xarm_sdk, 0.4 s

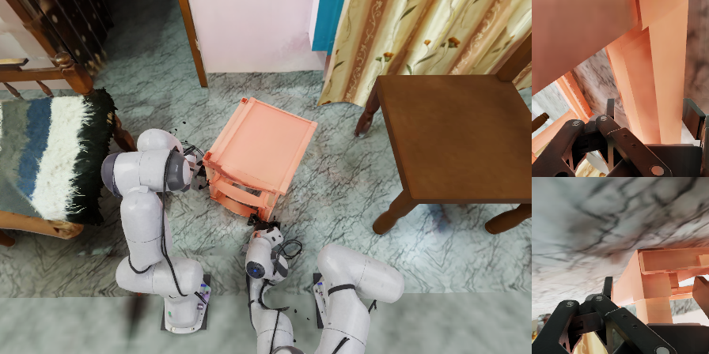R 317 -19 30, 83 -12 -55, 27 94 20, 76. L 517 164 46, 9 -76 -64, 51 59 -63, 66. Camera -168 -24 1232, 49 0 -87, -1 -100 -1
right.set_servo_cartesian([317.0, -19.3, 30.1, 159.9, 54.1, 147.6])
right.set_gripper_position(731)
left.set_servo_cartesian([516.9, 163.5, 46.0, -135.8, 26.3, 162.6])
left.set_gripper_position(636)

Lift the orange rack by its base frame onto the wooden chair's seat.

right.set_servo_cartesian([318.2, -23.0, 32.0, 160.2, 54.3, 147.7])
left.set_servo_cartesian([513.1, 162.3, 46.9, -135.4, 26.4, 162.8])
left.set_gripper_position(637)
